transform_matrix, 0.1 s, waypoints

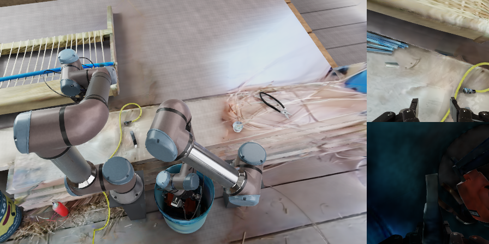R -21 -63 -119, -10 -55 -83, 55 66 -51, 31. L 423 435 250, 0 0 -100, 36 -93 0, 49. Camera -491 78 1363, 55 -7 -83, -13 -99 0
right matrix: -0.831 0.547 -0.104 -0.021 0.506 0.663 -0.552 -0.063 -0.233 -0.511 -0.827 -0.119; gripper: 0.031
left matrix: 0.933 0.360 0.001 0.423 0.360 -0.933 -0.002 0.435 0.000 0.002 -1.000 0.250; gripper: 0.049

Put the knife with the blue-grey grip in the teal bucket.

right matrix: -0.834 0.543 -0.100 -0.020 0.500 0.665 -0.554 -0.062 -0.234 -0.512 -0.826 -0.143; gripper: 0.000
left matrix: 0.938 0.348 0.001 0.423 0.348 -0.938 0.000 0.435 0.001 0.000 -1.000 0.250; gripper: 0.050
